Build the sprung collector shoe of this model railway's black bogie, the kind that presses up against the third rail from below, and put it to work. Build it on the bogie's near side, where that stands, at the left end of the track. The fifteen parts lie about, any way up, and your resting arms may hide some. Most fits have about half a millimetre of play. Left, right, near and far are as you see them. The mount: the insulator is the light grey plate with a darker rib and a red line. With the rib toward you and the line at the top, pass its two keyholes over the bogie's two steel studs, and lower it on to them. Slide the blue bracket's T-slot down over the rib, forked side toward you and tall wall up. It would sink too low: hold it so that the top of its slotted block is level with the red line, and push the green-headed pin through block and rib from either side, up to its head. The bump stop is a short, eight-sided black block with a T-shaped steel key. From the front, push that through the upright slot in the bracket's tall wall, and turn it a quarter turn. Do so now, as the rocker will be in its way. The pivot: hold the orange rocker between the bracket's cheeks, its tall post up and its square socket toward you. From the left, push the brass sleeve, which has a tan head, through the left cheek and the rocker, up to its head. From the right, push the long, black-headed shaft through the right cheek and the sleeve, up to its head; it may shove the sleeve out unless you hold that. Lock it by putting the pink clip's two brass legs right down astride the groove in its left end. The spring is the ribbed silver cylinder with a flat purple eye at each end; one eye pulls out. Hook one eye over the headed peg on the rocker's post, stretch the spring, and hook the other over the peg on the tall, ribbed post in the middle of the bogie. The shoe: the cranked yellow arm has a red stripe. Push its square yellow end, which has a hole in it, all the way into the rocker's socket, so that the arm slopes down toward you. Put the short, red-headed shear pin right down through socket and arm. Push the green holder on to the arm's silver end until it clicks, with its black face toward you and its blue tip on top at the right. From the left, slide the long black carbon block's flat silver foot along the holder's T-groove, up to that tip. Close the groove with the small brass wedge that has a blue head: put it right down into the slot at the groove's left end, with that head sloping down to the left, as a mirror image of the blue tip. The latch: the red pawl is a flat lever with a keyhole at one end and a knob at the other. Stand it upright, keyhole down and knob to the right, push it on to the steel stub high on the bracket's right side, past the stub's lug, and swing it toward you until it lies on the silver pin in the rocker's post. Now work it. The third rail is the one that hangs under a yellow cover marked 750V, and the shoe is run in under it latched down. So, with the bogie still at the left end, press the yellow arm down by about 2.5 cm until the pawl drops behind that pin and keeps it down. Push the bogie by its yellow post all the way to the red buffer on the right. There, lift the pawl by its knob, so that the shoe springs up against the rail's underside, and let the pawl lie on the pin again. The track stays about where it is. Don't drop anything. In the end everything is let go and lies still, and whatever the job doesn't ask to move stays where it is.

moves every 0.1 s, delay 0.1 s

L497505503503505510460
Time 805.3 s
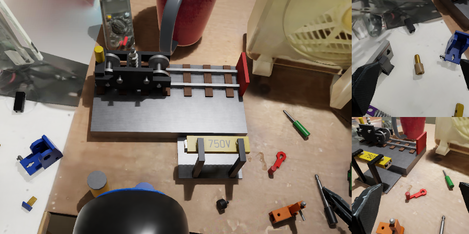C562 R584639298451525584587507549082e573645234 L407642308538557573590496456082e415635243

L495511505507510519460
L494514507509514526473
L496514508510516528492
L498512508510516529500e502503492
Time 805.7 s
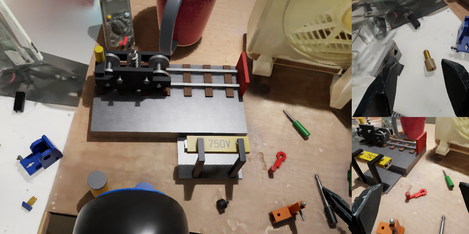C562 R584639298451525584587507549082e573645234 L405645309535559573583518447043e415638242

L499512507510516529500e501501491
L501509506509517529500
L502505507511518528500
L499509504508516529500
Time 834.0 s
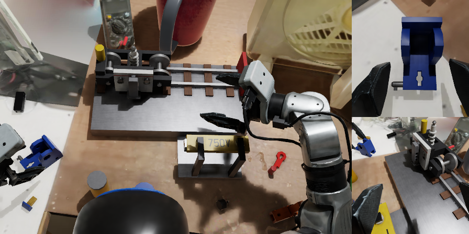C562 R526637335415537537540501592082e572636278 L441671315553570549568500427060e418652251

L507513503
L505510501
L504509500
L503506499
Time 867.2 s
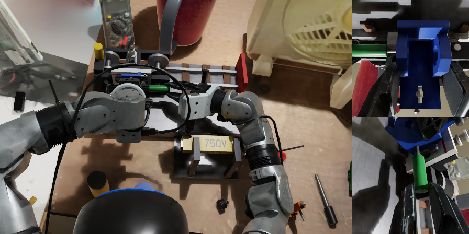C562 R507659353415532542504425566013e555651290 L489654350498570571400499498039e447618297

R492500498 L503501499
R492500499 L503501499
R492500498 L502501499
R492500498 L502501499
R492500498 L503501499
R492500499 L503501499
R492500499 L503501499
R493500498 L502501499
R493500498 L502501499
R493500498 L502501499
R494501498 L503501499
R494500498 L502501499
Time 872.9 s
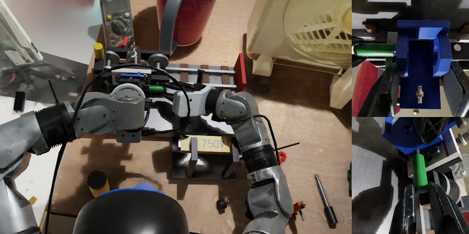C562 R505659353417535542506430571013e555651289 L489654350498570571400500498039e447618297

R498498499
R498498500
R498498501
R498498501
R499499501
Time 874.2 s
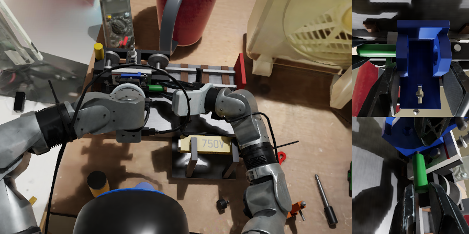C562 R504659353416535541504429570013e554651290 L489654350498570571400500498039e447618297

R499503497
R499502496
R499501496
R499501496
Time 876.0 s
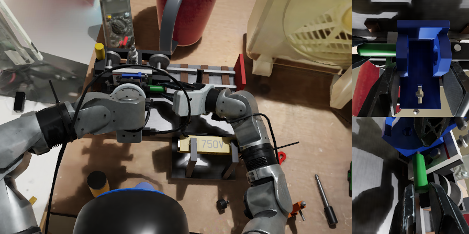C562 R504659353416535541506430571013e555651290 L489654350499570571400500499039e447618297

R505500500
R505500500
R505500500
R505500500
R505500500
R505500500
R504500500
R503500500
hold
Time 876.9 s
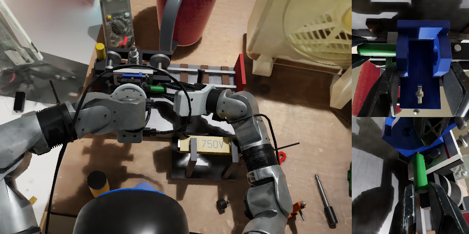C562 R505659352416534541506430572013e555650290 L490654350499570571400500499039e447618297

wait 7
Re509487502
Re515474503
Re516464506
R498501501e510461508 L497500501
R498501501e504463509 L498500500
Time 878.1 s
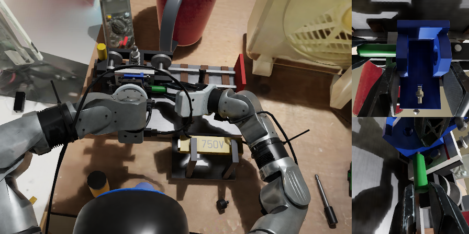C562 R505659352416536541504430571013e560643290 L490654350500570571400501500039e448618297

L498500500
hold
hold
R500499502
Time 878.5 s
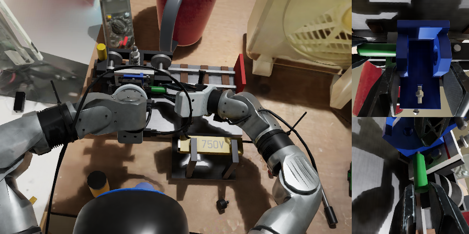C562 R505660352416535541506430572013e561635292 L490654350500570571400500500039e448618297

R500499502
R500499502
hold
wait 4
R501499501
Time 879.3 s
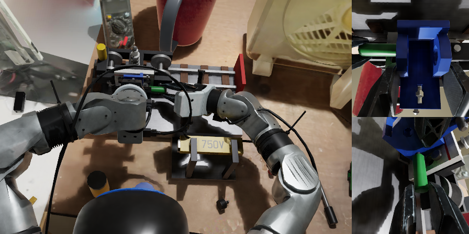C562 R505659352415535540505430571013e560635292 L490654350500571571400500500039e447618297

R501499501
R499499501
R497499500499501499490
R495499500
R494500500
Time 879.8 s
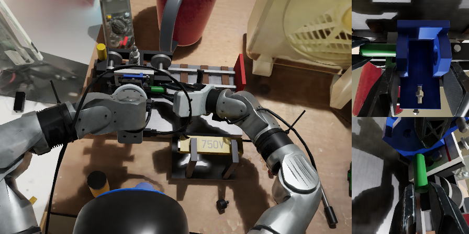C562 R504659352416536541505430572013e560635292 L490654350500571571400500500039e447618297

R495500500
R496499499
R497499499
R497499499
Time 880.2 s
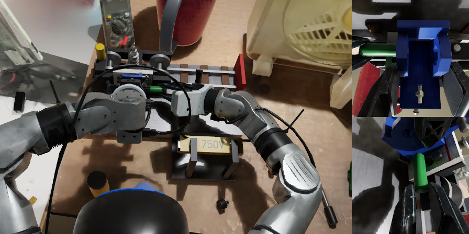C562 R504660352417537541505431572013e560634292 L489654350499571571400500499039e447618297

R497499499
R497499499
R497499499
R497499499
R497499499
R497499499
R497499499
R497499499
R497499499
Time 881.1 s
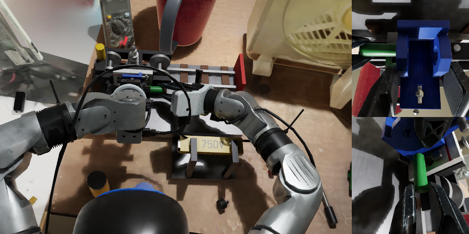C562 R504660352417537541505431572013e560634292 L489654350499571571400500499039e447618297

R497500500499500500490
R497501500
R498501500
R498502499499500499490
R498501498
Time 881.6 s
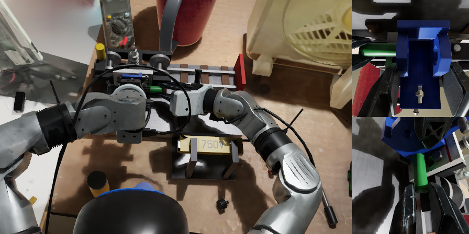C562 R503660352417537541505431572013e560634292 L489654350499571571400500499039e447618297

R498501498
R499500497
R499499497
R498498498
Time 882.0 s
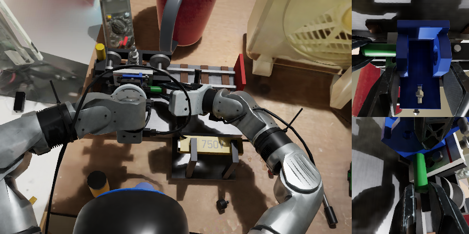C562 R503660352418538542505431572013e561633292 L490654350499571571400500499039e447618297

R498498498
R498497499
R497497500
R497498500
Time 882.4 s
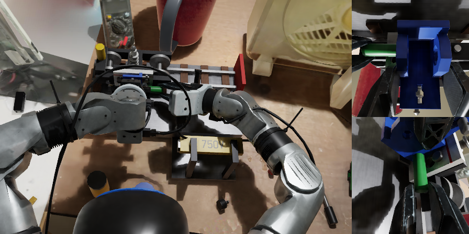C562 R503660352418539542505431573013e561633292 L490654350499571571400500499039e447618297

R498498501
R498499501
R498499501
R498500501
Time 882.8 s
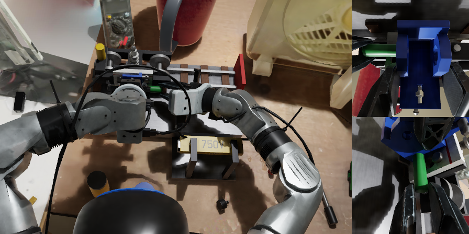C562 R503660352418539541504431573013e560633293 L489654350499571571400500499039e447618297

R498501500
hold
R498501499
R498500499
R498499498
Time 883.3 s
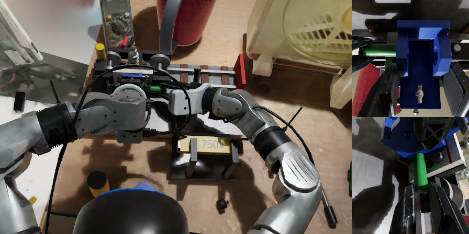C562 R503660352418539541504431572013e560633293 L489654350499571571400500499039e447618297

R498499498
R497499498
R497499499
R498499499
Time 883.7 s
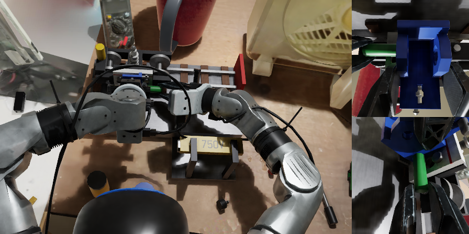C562 R503660352418539542504431573013e560633293 L489654350499571571400500499039e447618297

R498499499
R498499499
R498499499
R498499499
R498499499
R498499499
R498499499
hold
R497499499 L498500500
R495500499 L496500500
R494499500 L495500500
R494499500 L495500500
R496499500 L496500500
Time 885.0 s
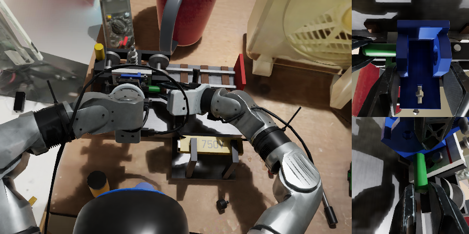C562 R502660352418539542505431573013e560633293 L489654350499571571400500499039e447618297

R497499500 L498500500
R498499500
R498499500
R498499500
R498499500
R498499500
R498499500
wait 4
R499500500 L500500500
R500500500500500500514 L500500500500500500514
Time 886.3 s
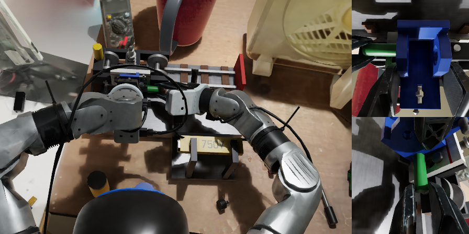C562 R502660352418539542505432573013e560633293 L488654350499571571400500499039e446618296

R500500500500500500511 L500500500500500500511
R500500500500500500508 L500500500500500500509
R511502506500504498500 L496502500
R511502507500504498500 L496502500
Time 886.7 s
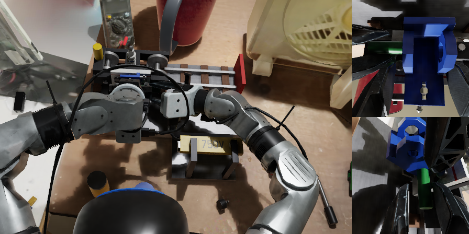C562 R498659350415536538503431573023e559634294 L489653350502570571400502500048e446618296

R511502507500504498500 L496502500
R512502507500504498500 L496502500
R511502506500504498500 L496502500
R511502506500504498500 L496502500
R511503507500504498500 L497502500
R512503507500505498500 L497502500
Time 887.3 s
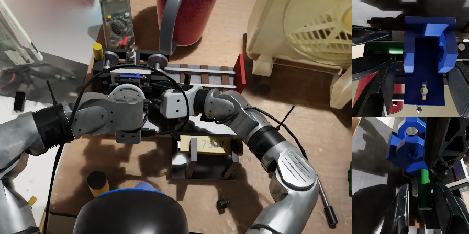C562 R498659350415536537503431573023e559634294 L489653350501570571400501500048e446618296

R512503507500505498500 L498501500
R512503507499505498500 L498501500
R513504507499505497500 L498501500
R513504507499504497500
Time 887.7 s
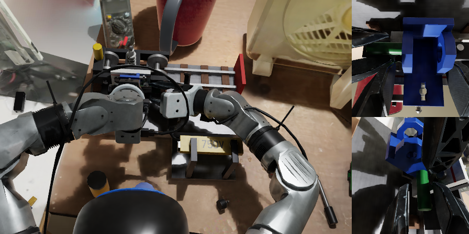C562 R498659350415536538503431573023e559634294 L489653349501570571400501500048e446618296

R512503507499504498500 L498501500
R512503507500504498500 L498501500
R511502507500504498500
R511502506500504498500
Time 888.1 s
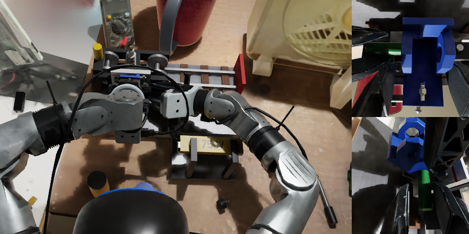C562 R498659350415536537503432573023e559634294 L489653349501570571400501500048e446618296

R511503507500504498500
R511503507500504498500
R512503507500505498500
R511503506500504498500
R512503507500505498500
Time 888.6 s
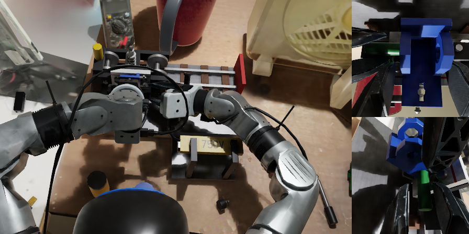C562 R498659350414536537503431573023e559634294 L489654349500571571400501500048e446618296

R513504507499505497500
R512504507499505497500
R514504506499504497500
R515503505500504498500
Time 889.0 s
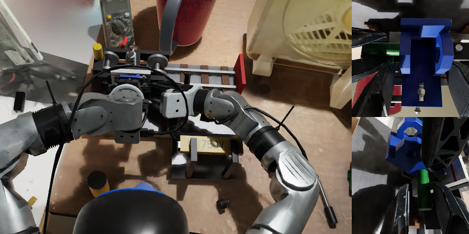C562 R498659350415536538503432573023e559634293 L489654349500571571400501500048e446618296

R517502503500504498500
R520501503500505498500
R521501501499504498500
R521500501499504498500
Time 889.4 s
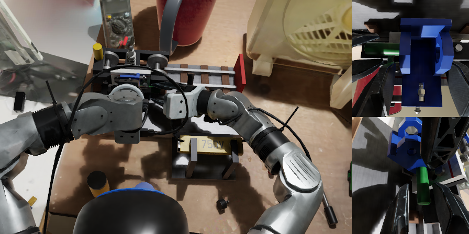C562 R500658349415536538503431572023e561633292 L489654349500571571400501500048e446618296

R525498499499504498500
R529496496499504499500
R523498498499504499500
R515500501499504499500
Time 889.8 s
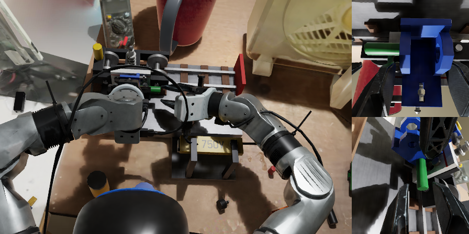C562 R505656347415537538503431572023e564631290 L489654349500571571400501500048e446618296

R511502504499504499500
R512503506499504498500
R513503507499505498500
R513503507499505498500
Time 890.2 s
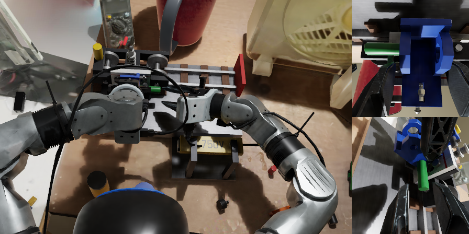C562 R505656346415536537502431573023e565631289 L489654349500571571400501500048e446618296

R512503506499505498500
R512503507499505498500
R512503507500505498500
R513502507500505498500
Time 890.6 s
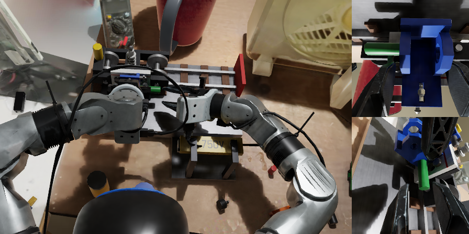C562 R505656346415537537502431573023e565631289 L489654349500571571400501500048e446618296

R512502507500505498500
R513503507500505498500
R513503507500505498500
R513501507500505499500e503500497
R516497508502506500500e505501495
R520491511505508502500e508504492
R525485513508510502500e510505488
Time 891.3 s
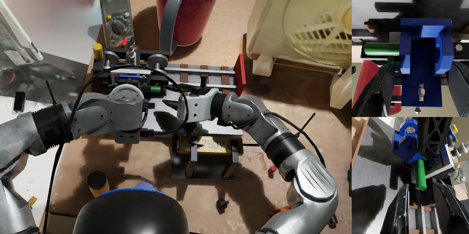C562 R506655347415534539505431572023e565631288 L489654349500571571400501500048e446618296

R530479515511512503500e512506486
R535473516513514503500e513505484
R538470515514515502500e513504483
R540468514515516501500e513503482
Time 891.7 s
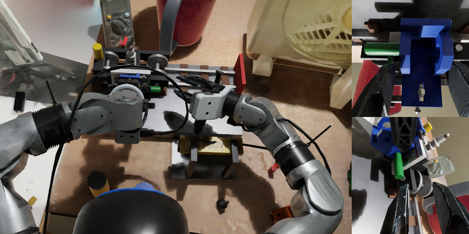C562 R513648350417524551516423562023e568634284 L489654349500571571400501500048e446618296

R540469512515515500500e511502483
R538472510513514499500e510501485
R534477508511512498500e508499487
R526485506507510498500e506498490
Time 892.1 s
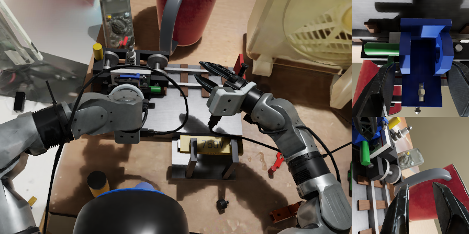C562 R522638352424512564526415546023e571636280 L489654349500571571400501500048e446618296

R519493505503507497500e504497494
R514500504501505497500
R513503504500505497500
R513504504499505497500
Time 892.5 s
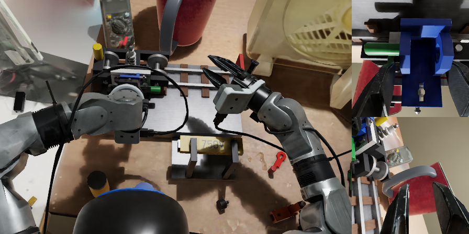C562 R525634353426508567528413540023e572636278 L489654349500571571400501500048e446618296

R512504504499505497500
R512504504499504497500
R512504504499504497500
R512504504499504497500
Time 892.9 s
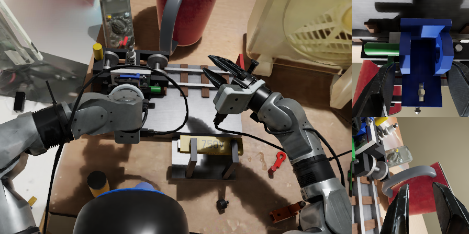C562 R525634353426508567528413540023e572636278 L489654349500571571400501500048e446618296

R511504503499504497500
R511504503499504497500
R511504503499504497500
R511504504499505497500
R511504504499505497500
R509503503499504498500
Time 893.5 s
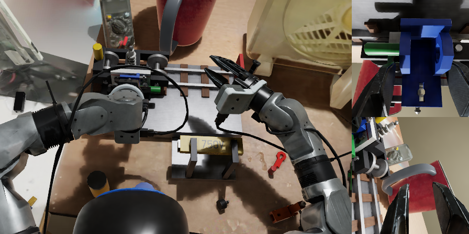C562 R526634353427509568527412540023e572636278 L489654349500571571400501500048e446618296

R509503503499503499500
R508503502499503499500
R508502503499503499500
R507503502499502499500
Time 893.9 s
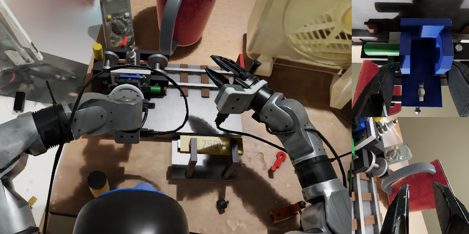C562 R526634353428509568527412540023e572636278 L489654349500571571400501500048e446618296

R507502503499503499500
R507502503499503499500
R507502502499503499500
R507502502
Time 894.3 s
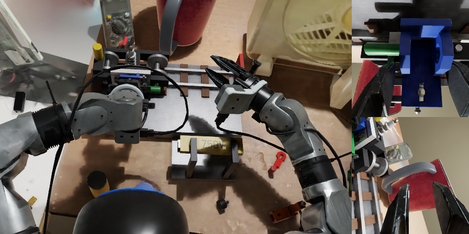C562 R526634353428509569527413540023e572636278 L489654349500571571400501500048e446618296

R507502502
R508502503499503499500
R508502503499503499500
R524499487503501505518 L500495495
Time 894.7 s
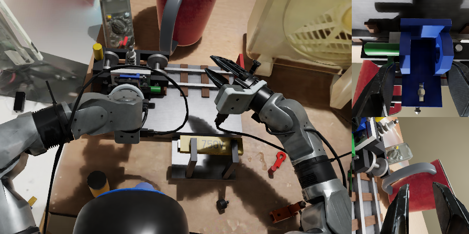C562 R526634353428509568527413540023e573636277 L489654349500571571400501500048e446618296

R540496471506498511518 L500490490
R547497455509497510510 L501481482500500499533
R547495450512498508500 L503474477500500498533
R534502443509497501500 L501479479495498488520
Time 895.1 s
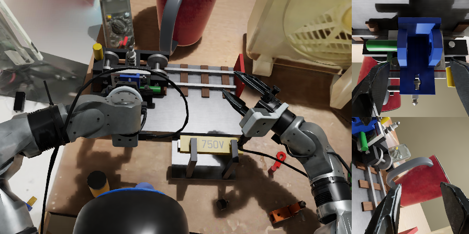C562 R538637342426499567535414537041e576636268 L488650346499571571400500499069e444616295

R523507441505496498500 L500486484489497479500
R513510448499496493500 L498488488486495473500
R507509456495497493500 L500486489486496471500
R506508468491499492500 L499485490486495470500
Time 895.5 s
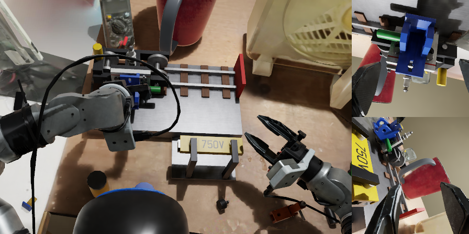C562 R547642321424500564532413538041e579629255 L486645340512577562403522492081e438615291

R505508475488501493500 L499485491486495470500
R504508481485503492500 L499487492485495471500
R504509483481504492500 L498488493485494471500
R501512485477505492500 L496490494484493471500
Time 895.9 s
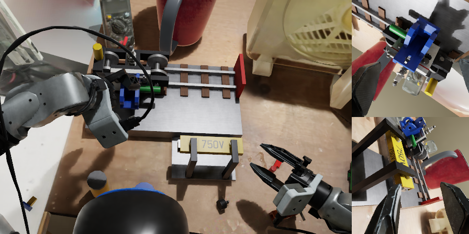C562 R549648310425520563525420555041e578619247 L483641338534580550416550478081e432617287

R499517485473507493500 L493491495484493471500
R495524482469508495500 L491491496484492472500
R492529479467508496500 L489491496484492472500
R489532473466508498500 L486491496484492473500
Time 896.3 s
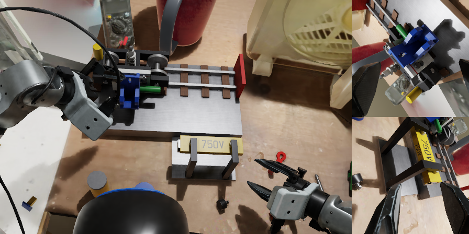C562 R547653303431544557524439576041e576613239 L479640337554574539440567457081e427621283

R488533469465508499500 L484490497484491472500
R489528469470507500500 L483488497486491472500
R491523471474507500500 L482488497487491471500
R497515481483505500500 L482488499489491472500
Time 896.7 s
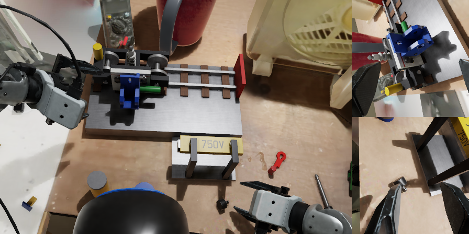C562 R542662294435562543529468590041e573609236 L472639336571562534468570436081e423624278

R501510489490503500500 L482487501490491472500
R504507495495503499500 L485488502493492476500
R504507495496503499500 L487489502496493480500
R504507495496503499500 L493490501499496488500
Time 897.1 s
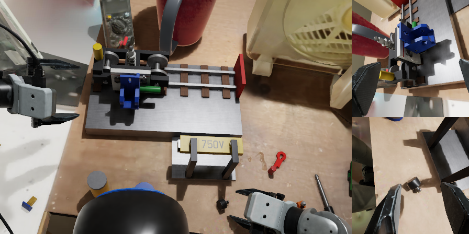C562 R540663291435565539530475592041e573608235 L465638336582545536496566425081e420627274

R506507495496502499500 L498492501500499494500
R506508495495502499500 L500493501501500497500
R506508495495502499500 L500495500
R505508495495502499500 L501495500
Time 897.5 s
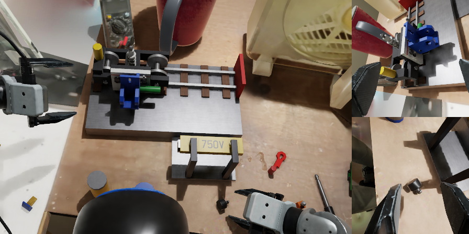C562 R540663291434565539530475592041e573608235 L464637336584540537502565424081e420627274

R505507495496503499500 L501495500
R505507495495503499500 L501495500
R506507495495503499500 L501496500
R506508496496503499500 L501496500
R506507496496502499500 L501496500
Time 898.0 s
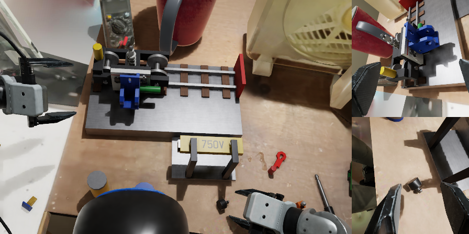C562 R540663291435565539530475592041e573608235 L464637336584540537502565424081e420627274

R506507496496503499500 L501495500
R505507495495502499500 L501496500
R505507495495502499500 L501496500
R506507495496502499500 L501497500
R505507496496503499500 L501497500
